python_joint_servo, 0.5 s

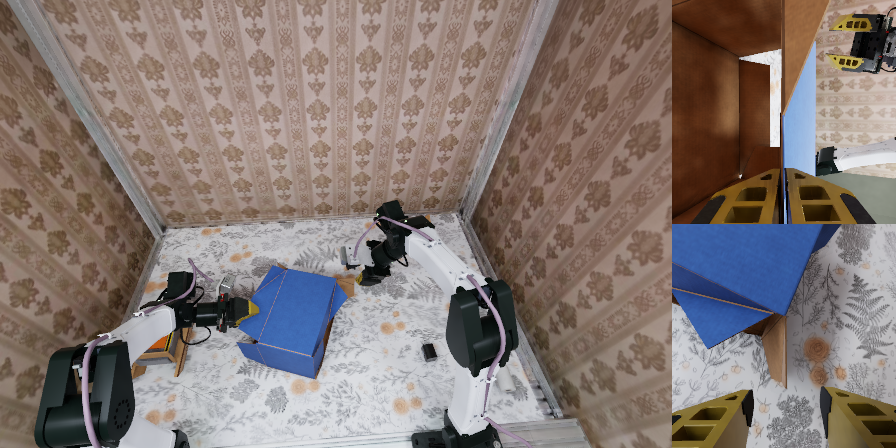R joints 14 109 95 -57 -32 -79, 393 -121 171, 12 57 -81, 98 7 20, 40. L joints 2 92 49 -24 71 -15, 303 158 153, 15 -94 -30, -10 -31 94, 3. Camera -89 -35 896, 67 -4 -74, -7 -100 -1
right.servo_j([0.243, 1.905, 1.651, -1.000, -0.551, -1.375])
right.gripper.move(0.040)
left.servo_j([0.027, 1.612, 0.857, -0.422, 1.242, -0.264])
left.gripper.move(0.003)

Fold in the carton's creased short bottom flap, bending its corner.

right.servo_j([0.247, 1.988, 1.751, -1.093, -0.501, -1.409])
left.gripper.move(0.000)
